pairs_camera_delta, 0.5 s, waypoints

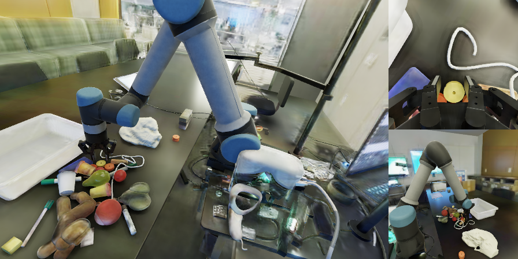R -389 112 780, -18 77 61, 96 -1 29, 38. Camera 592, 15 -84 -53

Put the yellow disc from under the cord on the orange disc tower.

position x=+5 y=+13 z=-5 rotation rx=+0.3 ry=+0.4 rz=-0.5 grip=-38
